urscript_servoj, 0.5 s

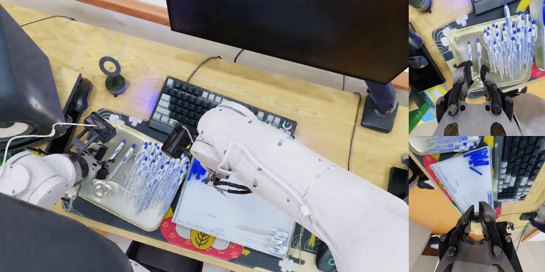R joints 48 -75 -51 -108 24 -11 52, 352 -108 179, -1 -2 -100, 98 -20 0, 10. L joints 77 -34 -49 -137 49 39 -66, 299 179 92, 43 -16 -89, -34 -94 0, 16. Camera 205 -112 958, 25 8 -96, 31 -95 0
servoj([0.8394, -1.3132, -0.8834, -1.8813, 0.4238, -0.1977, 0.9079]) # right
rq_move(235) # right
servoj([1.3401, -0.5896, -0.8506, -2.3946, 0.8508, 0.6738, -1.1606]) # left
rq_move(220) # left

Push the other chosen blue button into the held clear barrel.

halt
